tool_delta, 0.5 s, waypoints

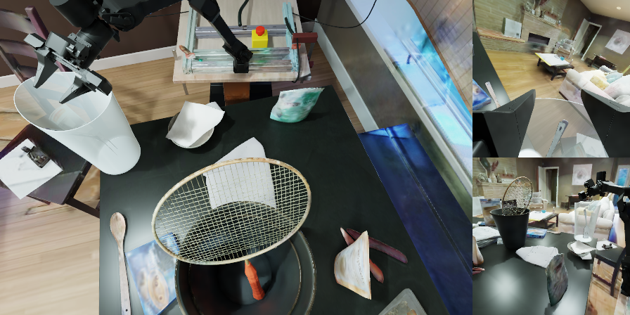R -428 444 388, -53 22 -82, -83 -35 44, 59. Camera 834, -2 90 44, 100 2 0

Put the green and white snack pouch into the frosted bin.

R618420362500495488501
